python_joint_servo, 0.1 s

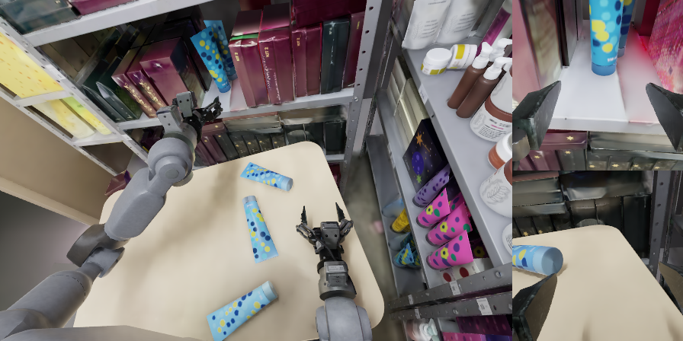R joints -99 76 33 127 12 -12 0, 424 -209 88, 95 14 -26, 15 -99 1, 88. L joints 18 -66 13 -109 -64 35 -67, 677 133 294, 96 10 -26, 10 -99 1, 73. Camera 148 -206 728, 51 27 -82, 14 -96 -23
right.servo_j([-1.735, 1.325, 0.568, 2.220, 0.203, -0.210, -0.002])
right.gripper.move(0.088)
left.servo_j([0.321, -1.151, 0.233, -1.895, -1.109, 0.615, -1.169])
left.gripper.move(0.073)

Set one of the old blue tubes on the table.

left.servo_j([0.256, -1.140, 0.289, -1.789, -1.111, 0.554, -1.115])
left.gripper.move(0.072)
